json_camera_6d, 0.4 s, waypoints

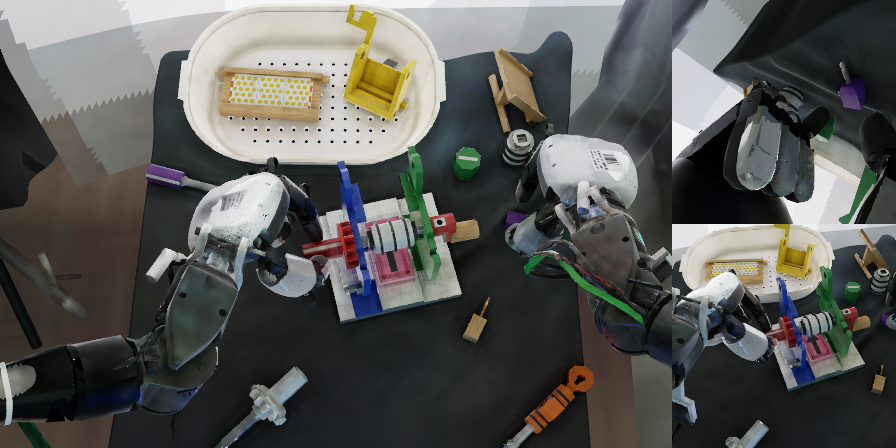R 211 -12 866, -47 21 85, -23 91 -35, 28, tips 15 101 80, 16 47 85, 20 76 14, 36 76 4, 53 77 -6. L -19 27 807, 93 -3 36, -20 -87 46, 17, tips 43 -91 60, 38 -47 63, 22 -65 6, 36 -66 -10, 51 -64 -22. Camera 843, -2 -37 -93
{"right": {"position": [0.211, -0.012, 0.866], "rotation": [0.850, 0.362, 0.382, -0.229, 0.908, -0.351], "gripper": 0.028, "thumb": [0.015, 0.101, 0.080], "index": [0.016, 0.047, 0.085], "middle": [0.020, 0.076, 0.014], "ring": [0.036, 0.076, 0.004], "little": [0.053, 0.077, -0.006]}, "left": {"position": [-0.019, 0.027, 0.807], "rotation": [-0.299, 0.498, 0.814, -0.205, -0.867, 0.455], "gripper": 0.017, "thumb": [0.043, -0.091, 0.060], "index": [0.038, -0.047, 0.063], "middle": [0.022, -0.065, 0.006], "ring": [0.036, -0.066, -0.010], "little": [0.051, -0.064, -0.022]}}

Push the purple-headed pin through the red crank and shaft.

{"right": {"position": [0.209, -0.005, 0.893], "rotation": [0.851, 0.370, 0.373, -0.242, 0.906, -0.347], "gripper": 0.034, "thumb": [0.015, 0.102, 0.080], "index": [0.016, 0.047, 0.085], "middle": [0.020, 0.076, 0.014], "ring": [0.036, 0.076, 0.004], "little": [0.053, 0.077, -0.006]}, "left": {"position": [-0.019, 0.027, 0.808], "rotation": [-0.298, 0.499, 0.814, -0.205, -0.866, 0.456], "gripper": 0.000, "thumb": [0.043, -0.092, 0.060], "index": [0.038, -0.047, 0.063], "middle": [0.022, -0.065, 0.006], "ring": [0.036, -0.066, -0.010], "little": [0.051, -0.064, -0.022]}}
